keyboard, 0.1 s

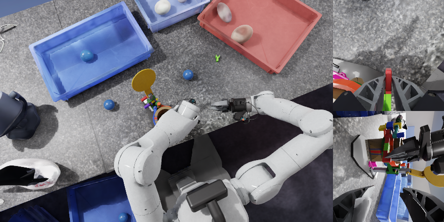R 240 1060 295, -96 26 0, -26 -96 7, 44. L 100 1092 254, 8 97 23, 88 4 -48, 8. Camera 1257, 0 97 24, 100 0 0

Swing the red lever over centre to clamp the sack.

R> x1 L> d1 z13
